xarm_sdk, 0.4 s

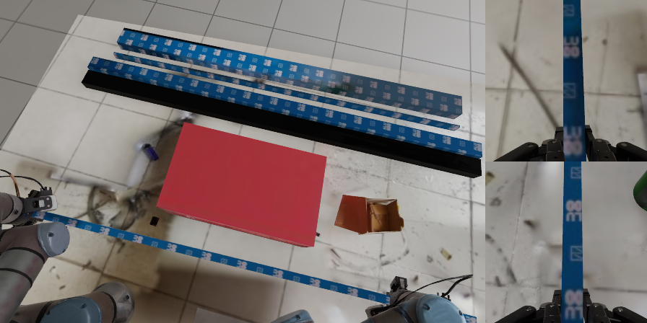R 268 -491 95, 1 -22 -98, -100 -6 1, 25. L 203 626 95, -1 23 -97, 100 5 0, 25. Camera 277 -36 938, 32 9 -94, 28 -96 0
right.set_servo_cartesian([268.4, -491.4, 95.1, 179.6, -12.8, -86.6])
right.set_gripper_position(247)
left.set_servo_cartesian([203.5, 626.5, 95.0, -179.9, -13.3, 93.1])
left.set_gripper_position(247)

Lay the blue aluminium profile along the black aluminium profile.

right.set_servo_cartesian([269.0, -491.2, 130.4, 179.7, -12.9, -86.6])
right.set_gripper_position(0)
left.set_servo_cartesian([204.0, 626.0, 129.8, -180.0, -13.3, 93.1])
left.set_gripper_position(0)
